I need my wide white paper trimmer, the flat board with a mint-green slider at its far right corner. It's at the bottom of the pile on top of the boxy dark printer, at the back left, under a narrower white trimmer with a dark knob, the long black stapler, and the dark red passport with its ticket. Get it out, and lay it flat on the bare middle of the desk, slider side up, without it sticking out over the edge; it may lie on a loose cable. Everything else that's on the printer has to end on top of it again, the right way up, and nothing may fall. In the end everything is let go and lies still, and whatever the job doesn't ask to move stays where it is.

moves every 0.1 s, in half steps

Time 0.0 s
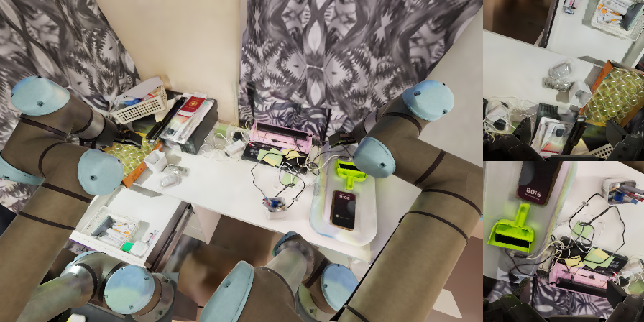C550 R589625372499588548400501497087 L409626371499589545400498502088

R490502503501496504460 L501504504502502502473
R479504509499494506460 L499506506503504506473
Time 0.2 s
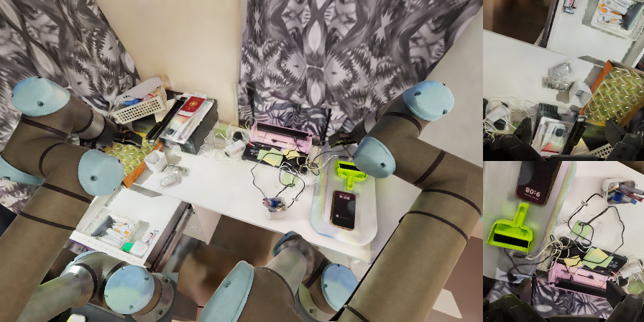C550 R588625372498588548400499496080 L409627372499589546400497502078

R452508518500486514460 L500514516508512513474
R433510525501480520470 L499520522512516519491
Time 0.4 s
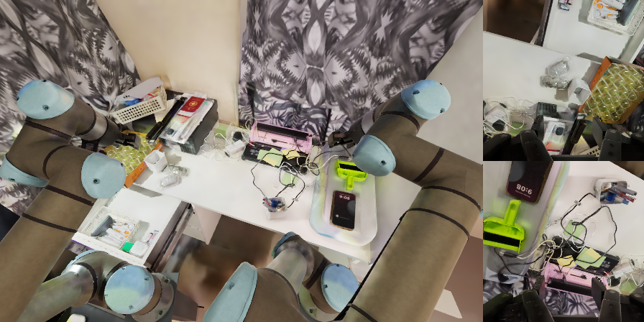C550 R585626373494588547400497494058 L409628372497588547400495504060

R399510529502470532484 L500534534519524526500
R377510532501464540495 L499538540522528531500
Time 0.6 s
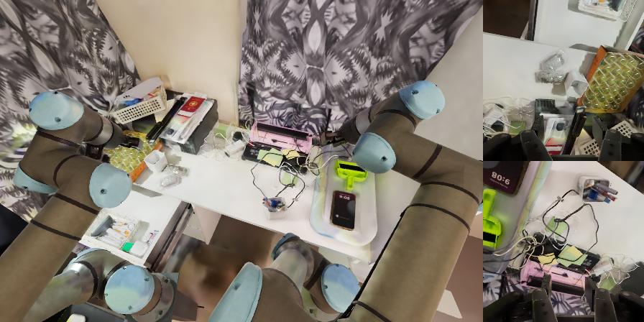C550 R574627376478586546403484482042 L409631376493584554402484513060

R355502533500460548500 L500546548525534539500
R350494529500460550500 L499548553525536541500
